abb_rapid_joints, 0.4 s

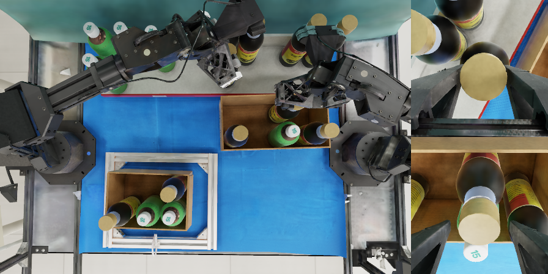R joints -27 -13 18 1 85 61, 126 -212 241, -1 1 -100, 3 -100 -1, 54. L joints 23 19 -26 2 68 -5, 227 -35 279, 23 -42 -88, -88 -47 0, 35. Camera 3 2 870, 6 2 -100, 0 -100 -2
T_ROB_R: MoveAbsJ [-26.7,-13.4,18.0,1.1,85.2,61.1], vmax, fine, tool0;
T_ROB_R: g_MoveTo 54.2;
T_ROB_L: MoveAbsJ [23.2,18.9,-25.6,2.0,67.9,-4.6], vmax, fine, tool0;
T_ROB_L: g_MoveTo 34.9;

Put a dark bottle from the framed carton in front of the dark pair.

T_ROB_R: MoveAbsJ [-26.5,-13.1,20.7,0.9,82.4,61.3], vmax, fine, tool0;
T_ROB_R: g_MoveTo 11.5;
T_ROB_L: MoveAbsJ [23.4,18.7,-23.1,1.7,66.2,-4.4], vmax, fine, tool0;
T_ROB_L: g_MoveTo 54.1;
